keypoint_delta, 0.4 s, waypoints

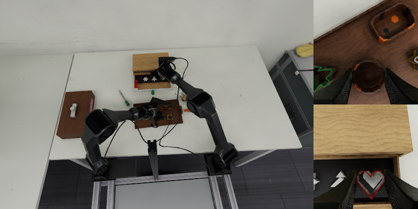R 22 862 701, -3 85 53, 100 0 6, 39. L -26 925 454, 17 91 39, 92 0 -40, 46. Camera 954, -1 87 49, 100 1 0

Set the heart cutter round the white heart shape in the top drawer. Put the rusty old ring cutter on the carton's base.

R500500500511500501489500500 L500505500487503503507502494
